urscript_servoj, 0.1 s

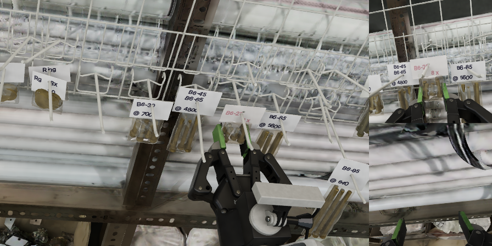R joints -6 -70 -43 -172 -13 157 -32, 352 -542 679, 82 2 -57, 1 -100 -2, 88. L joints 12 -68 -70 -135 54 143 -111, 312 -110 843, 97 7 23, 7 -100 0, 31. Camera -273 186 1454, 68 -26 -69, -12 -96 25
servoj([-0.1056, -1.2202, -0.7556, -3.0088, -0.2330, 2.7376, -0.5501]) # right
rq_move(0) # right
servoj([0.2121, -1.1944, -1.2226, -2.3522, 0.9454, 2.4961, -1.9302]) # left
rq_move(164) # left

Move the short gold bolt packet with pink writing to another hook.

servoj([0.1027, -1.1947, -1.2240, -2.3726, 0.9018, 2.4066, -1.8822]) # left
rq_move(255) # left
